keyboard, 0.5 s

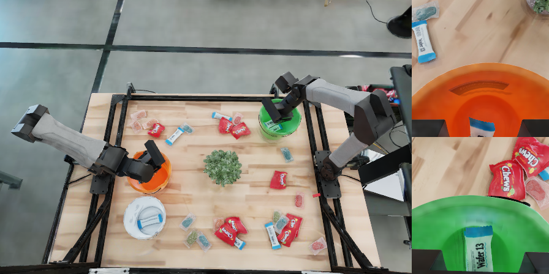R 298 972 519, -41 90 -15, -40 -3 92, 26. L -226 965 285, 44 85 30, 53 3 -85, 22. Camera 1045, -1 91 41, 100 1 0

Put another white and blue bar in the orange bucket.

R> a4 r10 w6 i1 j1 z14 L> d18 f20 s7 k2 l5 z13
